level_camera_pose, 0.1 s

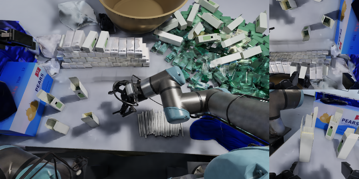R -114 642 235, -83 54 -13, -25 -15 96, 88. L -349 354 314, 2 90 44, -100 0 5, 88. Camera 756, -2 90 43, 100 2 0
R471660309417554487475485596088 L413588329502590544400500505088

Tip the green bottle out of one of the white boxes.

R466664299416550479476499597088
